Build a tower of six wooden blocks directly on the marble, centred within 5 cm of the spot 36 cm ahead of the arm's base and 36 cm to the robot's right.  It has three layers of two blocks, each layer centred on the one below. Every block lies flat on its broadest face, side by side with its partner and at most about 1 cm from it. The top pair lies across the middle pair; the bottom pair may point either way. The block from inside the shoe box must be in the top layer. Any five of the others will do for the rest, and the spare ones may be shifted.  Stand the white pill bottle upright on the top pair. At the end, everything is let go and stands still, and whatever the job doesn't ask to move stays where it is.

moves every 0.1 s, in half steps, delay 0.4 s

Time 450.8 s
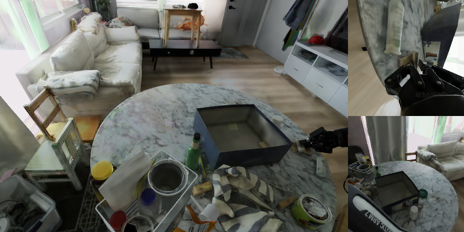C539 R649639380426563526441422521022e653502306

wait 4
R505498497
R511498494
R520496492
R525496489
R527492487
R525490487
R523478489
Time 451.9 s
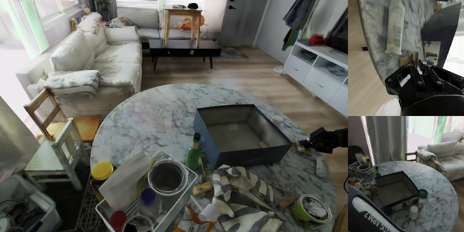C539 R650639380427563526441422522021e653502305

R519466490499494496500
R502444517496490489500
R486424544494488482500
R473420568492488480525
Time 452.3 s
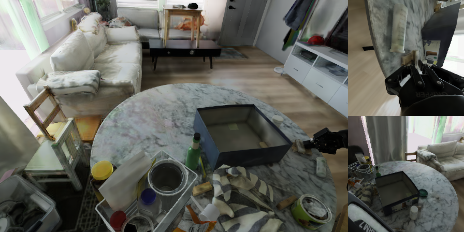C539 R653638379426562527442421522021e654502305

R464428582491488476525
R465444587489490473522
R478468563491494478513
R484476564491496478500
